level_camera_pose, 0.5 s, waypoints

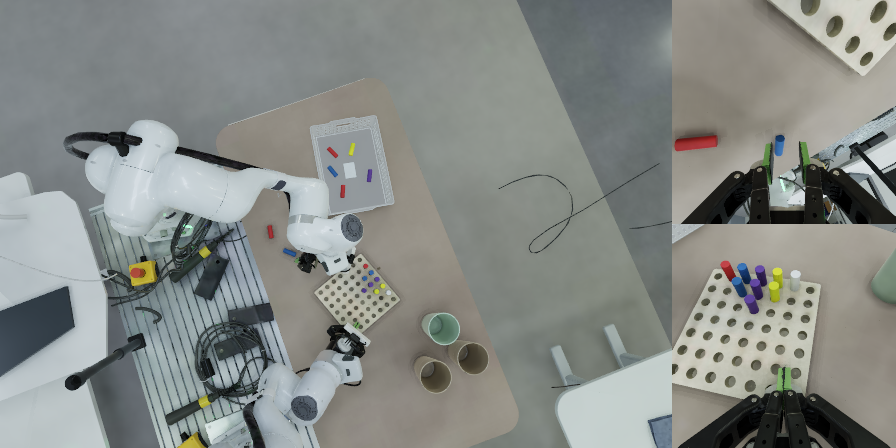R 59 1408 -119, 40 76 51, 79 0 -62, 0. L -104 1391 96, -42 90 -13, -25 -25 -93, 34. Camera 1437, 0 99 14, 100 0 0
R515852220540576551579500438000 L474848274458590487475475407034

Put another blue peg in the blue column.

R514853220540577551579500438000 L469849275453588504477492403033
